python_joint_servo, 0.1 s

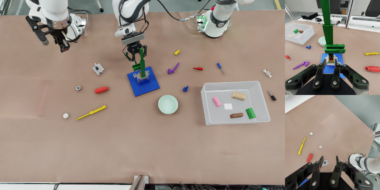R joints 74 -25 -34 -129 -29 90 101, 361 -377 348, -1 -38 -92, -77 -59 25, 46. L joints -56 29 -19 -106 61 111 -128, 359 -1 164, 67 27 -69, 37 -93 0, 33. Camera 871 50 1022, -35 -4 -94, 0 100 -4
right.servo_j([1.290, -0.442, -0.598, -2.253, -0.503, 1.576, 1.756])
right.gripper.move(0.046)
left.servo_j([-0.972, 0.500, -0.329, -1.848, 1.072, 1.939, -2.237])
left.gripper.move(0.033)

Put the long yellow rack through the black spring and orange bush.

right.servo_j([1.309, -0.174, -0.767, -2.145, -0.318, 1.809, 1.637])
left.servo_j([-0.970, 0.500, -0.329, -1.848, 1.072, 1.941, -2.235])
